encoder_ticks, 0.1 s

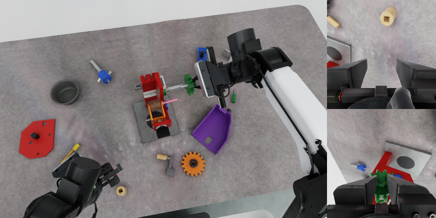R joints 7 116 107 -56 -31 -88, 462 -149 187, 31 55 -77, -90 -9 -42, 18. L joints -33 72 53 -48 -4 -54, 245 155 118, 35 -16 -92, -33 90 -28, 48. Camera 162 1 748, 38 -6 -92, -16 -99 0
2132,3362,3266,1411,1701,1046,18,1675,2868,2653,1501,1999,1438,48

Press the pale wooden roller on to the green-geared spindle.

2132,3362,3266,1411,1701,1046,0,1668,2902,2681,1474,1982,1412,49
